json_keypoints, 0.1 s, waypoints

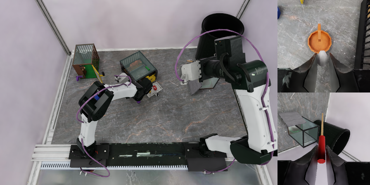R 267 -236 401, 65 33 -69, 68 16 72, 14. L 359 133 61, 65 60 -48, 70 -71 5, 19. Camera -176 1 949, 50 4 -86, 0 -100 -4
{"right": {"points": [188.9, -275.3, 483.8, 255.2, -238.4, 389.4, 278.1, -233.0, 413.5]}, "left": {"points": [281.9, 61.6, 117.8, 373.2, 119.1, 61.7, 345.7, 147.1, 59.6]}}

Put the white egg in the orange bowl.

{"right": {"points": [189.3, -276.1, 483.5, 260.4, -237.6, 394.2, 273.9, -234.5, 408.6]}, "left": {"points": [304.0, 86.4, 134.0, 379.4, 138.8, 56.1, 365.4, 153.0, 54.6]}}
